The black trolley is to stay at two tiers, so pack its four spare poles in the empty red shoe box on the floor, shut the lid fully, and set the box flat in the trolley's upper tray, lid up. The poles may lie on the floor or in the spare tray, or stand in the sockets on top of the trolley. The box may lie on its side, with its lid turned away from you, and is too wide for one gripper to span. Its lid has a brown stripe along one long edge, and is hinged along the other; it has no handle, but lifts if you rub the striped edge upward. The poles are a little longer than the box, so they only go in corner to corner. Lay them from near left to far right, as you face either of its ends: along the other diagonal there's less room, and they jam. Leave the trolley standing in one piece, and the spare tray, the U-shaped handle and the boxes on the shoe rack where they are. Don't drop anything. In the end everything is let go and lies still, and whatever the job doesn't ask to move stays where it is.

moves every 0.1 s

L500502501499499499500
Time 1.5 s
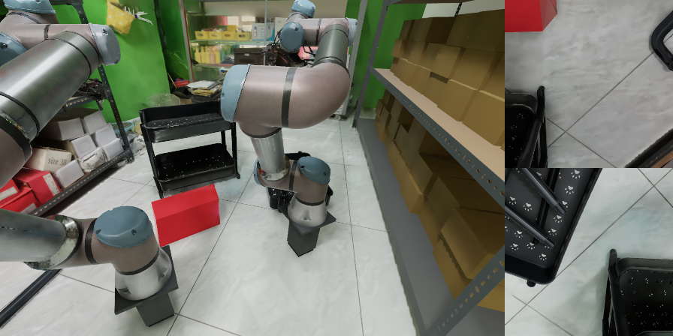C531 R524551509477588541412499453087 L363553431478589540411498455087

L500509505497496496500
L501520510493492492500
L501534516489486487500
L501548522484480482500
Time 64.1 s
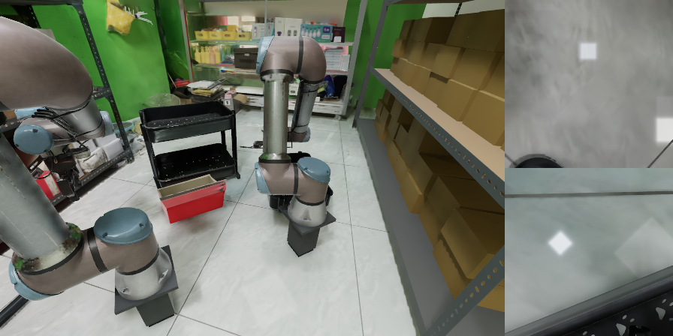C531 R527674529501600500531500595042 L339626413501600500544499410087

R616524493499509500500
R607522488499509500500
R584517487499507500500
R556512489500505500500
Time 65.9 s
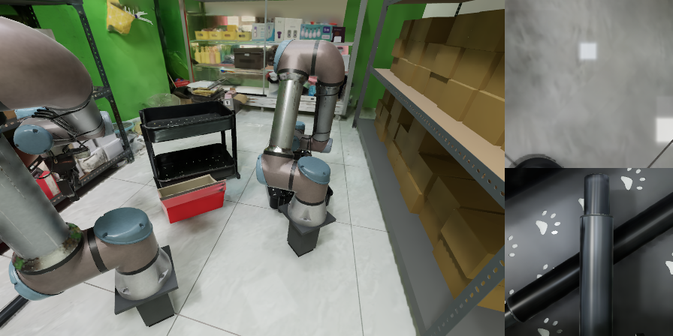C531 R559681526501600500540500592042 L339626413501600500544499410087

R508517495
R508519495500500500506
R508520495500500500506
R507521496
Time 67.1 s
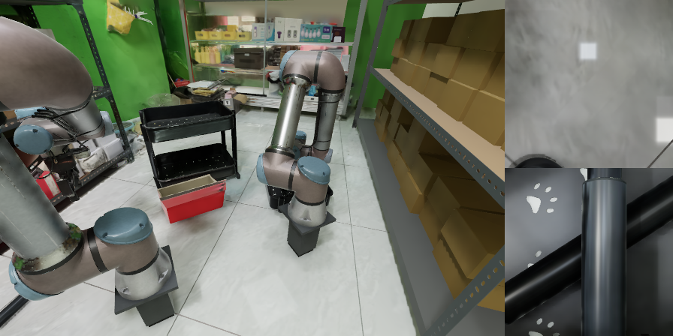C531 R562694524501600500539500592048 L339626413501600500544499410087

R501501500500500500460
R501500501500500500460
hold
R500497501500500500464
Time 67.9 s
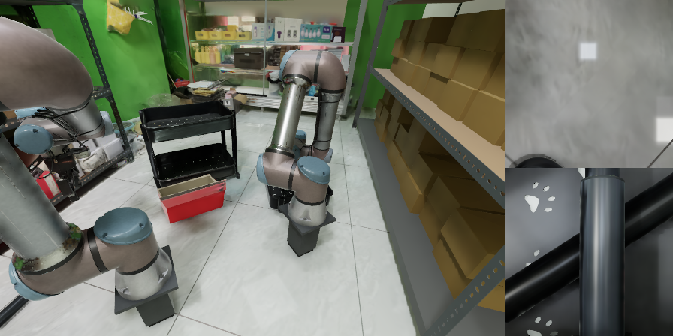C531 R562693524501600500539500592027 L339626413501600500544499410087

R499492499
R499488499
R499485499
R499481499
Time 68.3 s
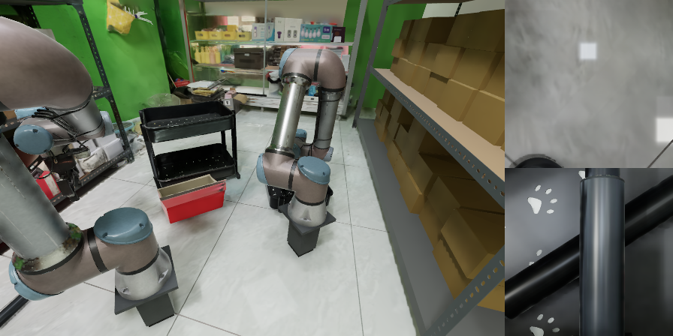C531 R562691524501600500539500592027 L339626413501600500544499410087

R499479500
R499478500
R499477500
R499477499
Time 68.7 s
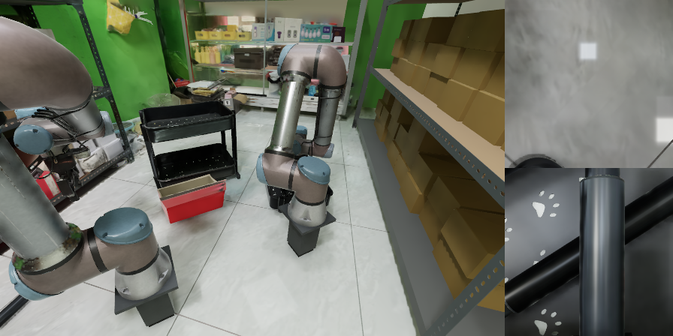C531 R562686524501600500539500592027 L339626413501600500544499410087

R499477499
R499477499
R499477499
R499477499
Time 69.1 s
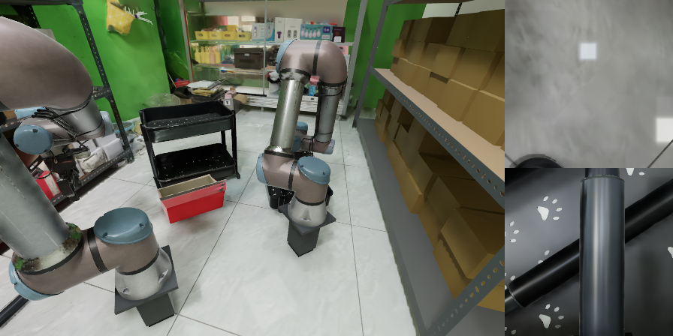C531 R562681524501600500539500592027 L339626413501600500544499410087

R499477499
R499482499
R499487499
R500492500
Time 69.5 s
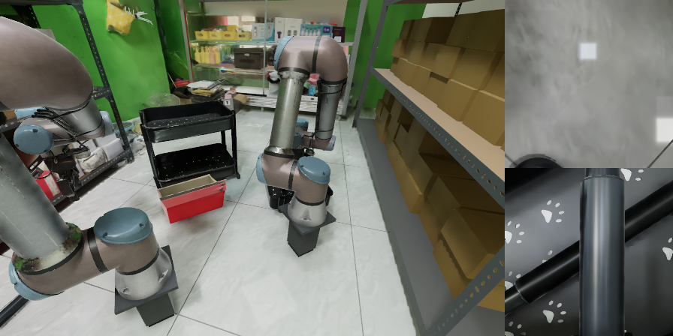C531 R562677524501600500539500592027 L339626413501600500544499410087

R500496500
R500498500
hold
hold
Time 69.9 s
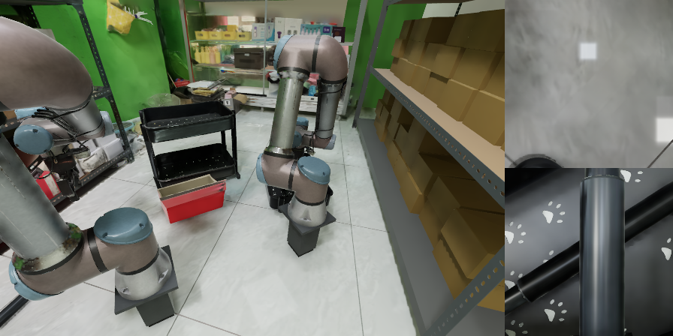C531 R562675524501600500539500592027 L339626413501600500544499410087

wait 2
R495501502
R482499506
R462497511500498500490
R437493516500496500490
R410489518500494500490
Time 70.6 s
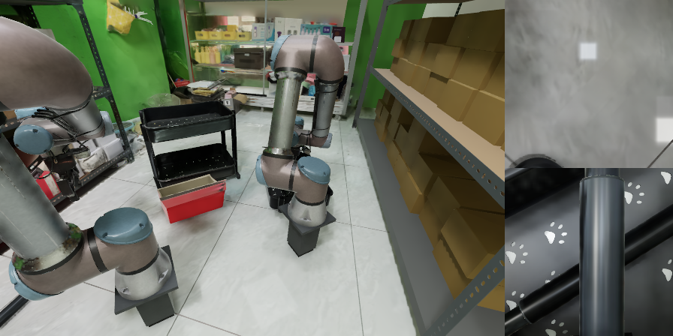C531 R554675527501600500538500592027 L339626413501600500544499410087

R384486516500493500490
R362482510500492500490
R388485505500494500490
R375482494500493500490
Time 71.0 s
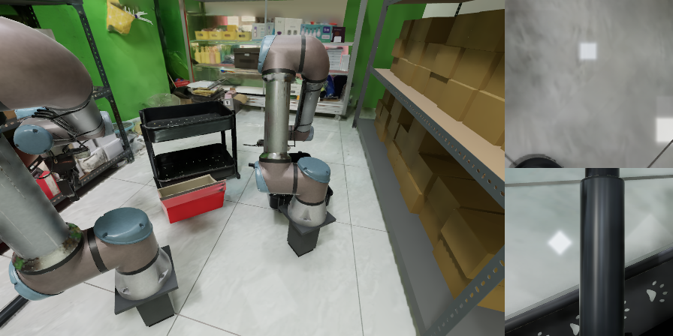C531 R526671530501600500533500595027 L339626413501600500544499410087

R365480482500493500490
R391484482500494500490
R378481469500493500490
R372479456500493500490
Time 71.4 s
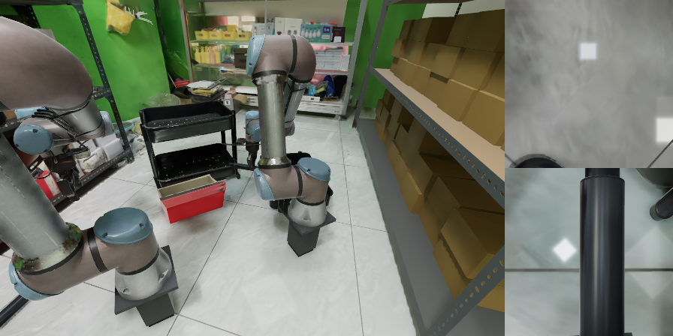C531 R497667526501600500527500596027 L339626413501600500544499410087

R398483462500494500490
R393481451500494500490
R396481443500494500490
R399481438500494500490
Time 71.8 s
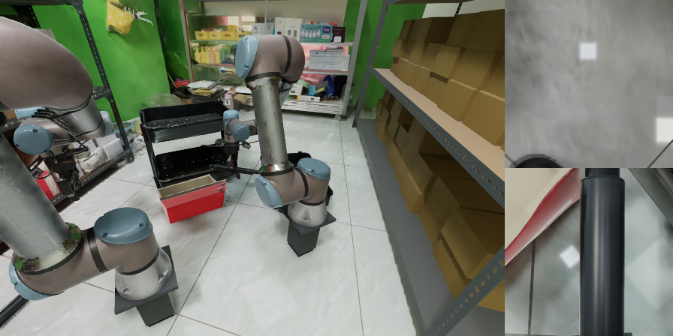C531 R473663517501600500523500597027 L339626413501600500544499410087

R410482439500494500490
R431485449500496500490
R455490465
R474493479
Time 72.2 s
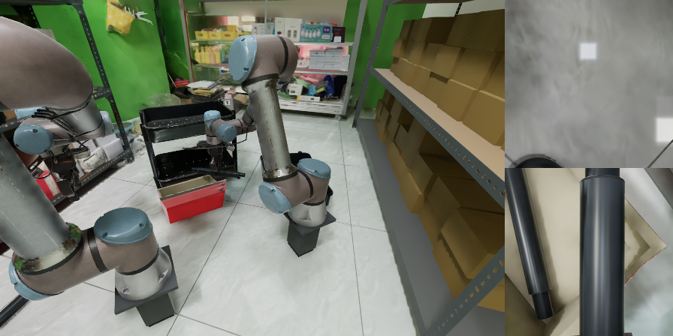C531 R452659502501600500519500598027 L339626413501600500544499410087

R486496489
R493498495
R497499498
hold
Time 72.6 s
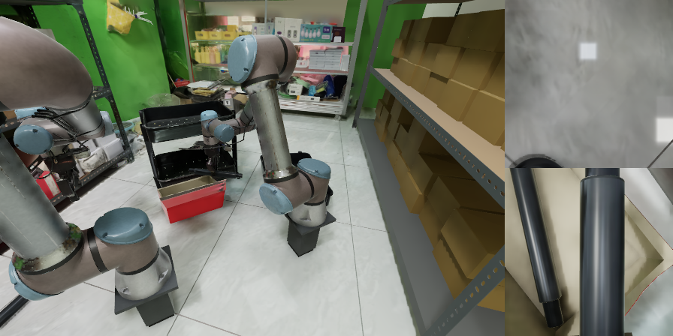C531 R450659500500600500518500598027 L339626413501600500544499410087

hold
hold
R480501494500496500490
R434506476500487500490
R390513452500478500490
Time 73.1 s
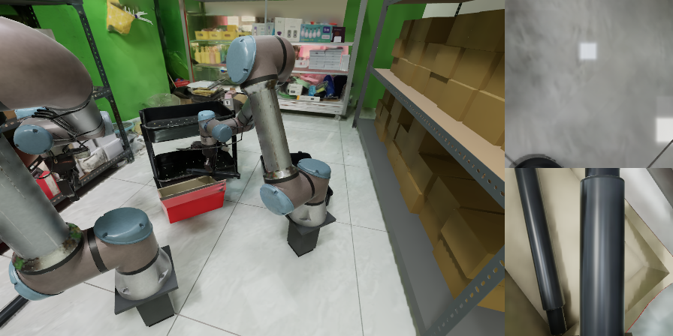C531 R444659499500600500515500599027 L339626413501600500544499410087

R400513454500480499490
R403514449500481499490
R434511462500487499490
R458508475500492500490
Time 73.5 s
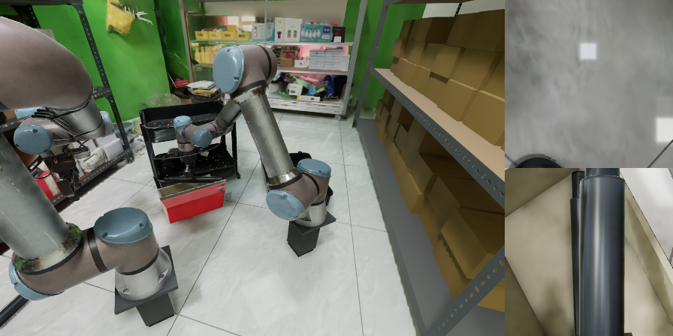C531 R421662488501600500499500600027 L339626413501600500544499410087

R477505485500496500490
R489504493
R496503496
R499502498
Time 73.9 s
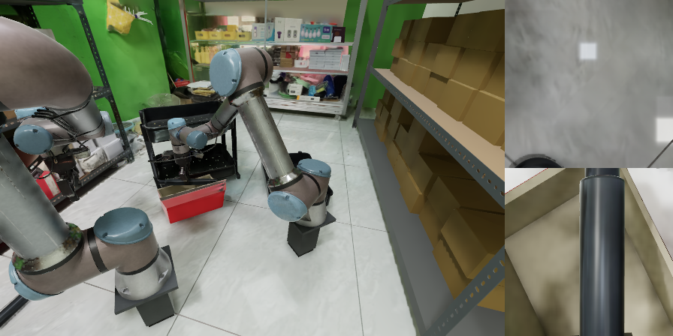C531 R417662485501600501496500600027 L339626413501600500544499410087

hold
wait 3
R501505501
R501511501
R501516501
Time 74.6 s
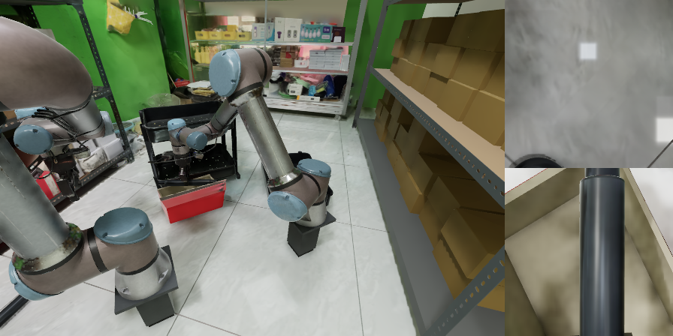C531 R417664485501600500496500600027 L339626413501600500544499410087

R501519501
R501521501
R501522500
R501522500
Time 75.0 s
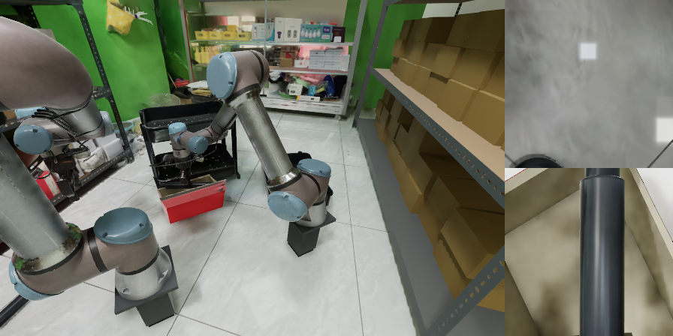C531 R417668485501600500496500600027 L339626413501600500544499410087

R500523500
R500523500
R500523500
R501522500
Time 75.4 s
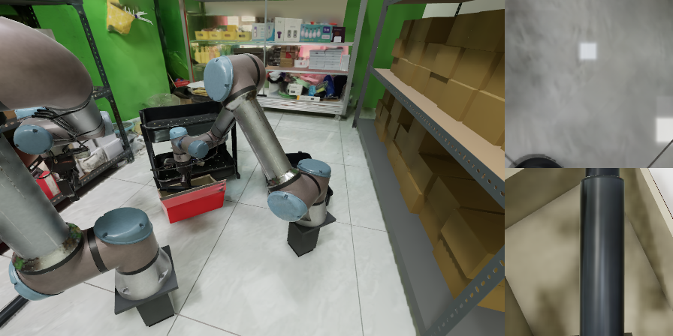C531 R417673485501600500496500600027 L339626413501600500544499410087

R501522500
R501522500
R501522500
R500523500
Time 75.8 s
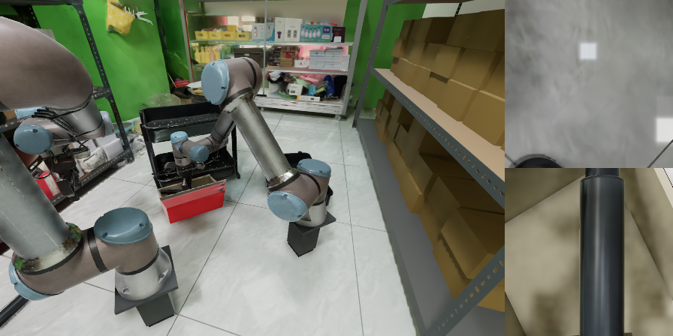C531 R417679485501600500496500600027 L339626413501600500544499410087

R500523500
R500523500
R500522500
R500522500
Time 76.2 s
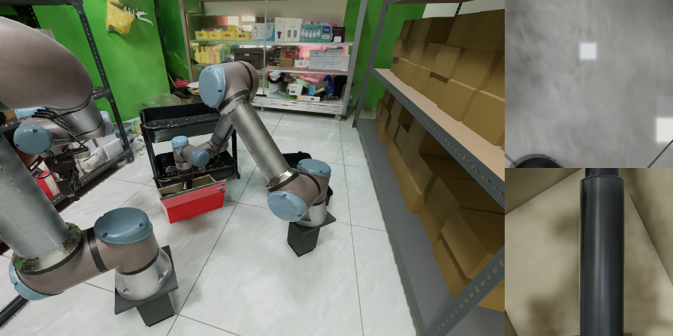C531 R417685485501600500496500600027 L339626413501600500544499410087

R500522500
R500522500
R500522500
R499518501
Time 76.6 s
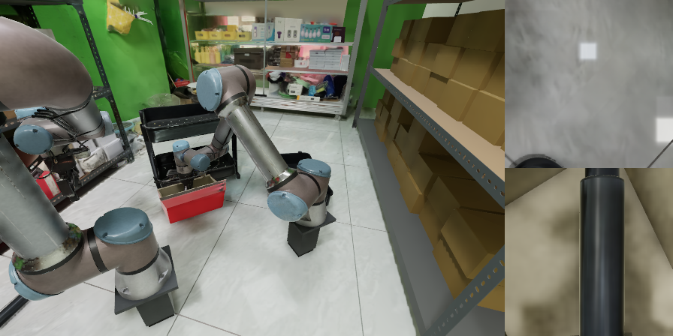C531 R417689485501600500496500600027 L339626413501600500544499410087

R499515501
R499511501500500500515
R500507500500500500515
R500503500500500500515
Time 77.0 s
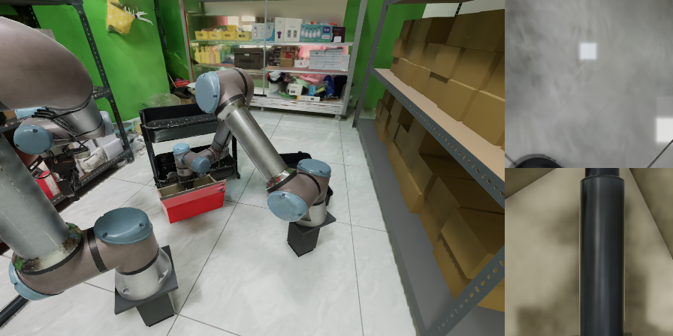C531 R417693485501600500496500600027 L339626413501600500544499410087

R500501500500500500515
R500494500500500500512
R500488500
R500483500
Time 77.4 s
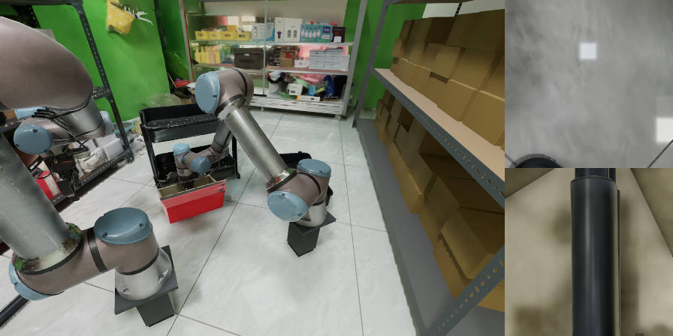C531 R417693485501600500496500600042 L339626413501600500544499410087

R499478501
R500476500
R500476500
R500475500
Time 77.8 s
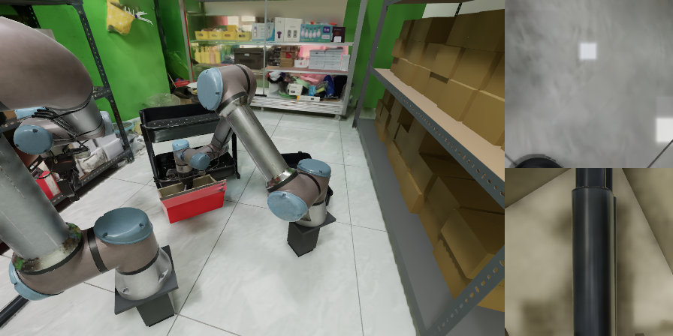C531 R417688485501600500496500600042 L339626413501600500544499410087

R500475500
R500475500
R500475500
R500475500
